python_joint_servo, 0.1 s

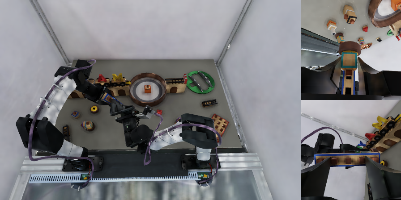R joints 84 103 53 81 70 39, 197 101 282, 97 20 15, 21 -31 -93, 78. L joints -10 84 82 -77 26 -71, 255 158 217, 10 -46 -88, 84 -44 33, 32. Camera -184 -23 902, 54 -2 -84, -2 -100 2
right.servo_j([1.463, 1.804, 0.918, 1.420, 1.219, 0.683])
right.gripper.move(0.078)
left.servo_j([-0.179, 1.463, 1.424, -1.336, 0.453, -1.247])
left.gripper.move(0.032)

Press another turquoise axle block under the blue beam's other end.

right.gripper.move(0.037)
left.servo_j([-0.187, 1.464, 1.418, -1.329, 0.452, -1.254])
left.gripper.move(0.018)
